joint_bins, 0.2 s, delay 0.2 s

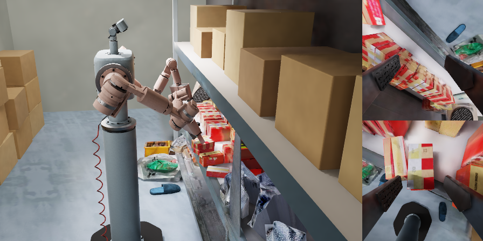R joints -36 106 16 -73 22 82 53, 445 71 93, 49 23 -84, 43 -90 1, 76. L joints 47 72 82 106 -19 -134 -40, 429 406 161, 29 -3 -96, -64 74 -21, 82. Camera 85 -1768 893, 13 93 -34, 99 -14 0

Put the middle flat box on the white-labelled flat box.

125 131 126 136 125 122 128 255 128 128 128 128 128 128 128 254
